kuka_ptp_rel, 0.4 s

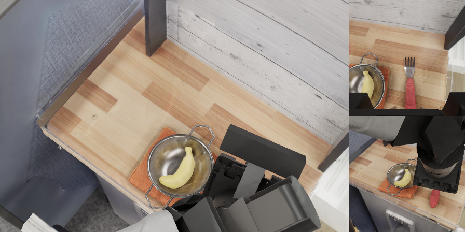R joints -31 69 36 -29 -25 -36, 235 -83 59, 58 15 -80, 21 -98 -2, 38. Camera 68 -111 763, 31 23 -92, 60 -80 0

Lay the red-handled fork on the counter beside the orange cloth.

PTP_REL {A1 0.04, A2 -1.09, A3 12.86, A4 -15.94, A5 -0.11, A6 0.11}
GRIP(73.8)
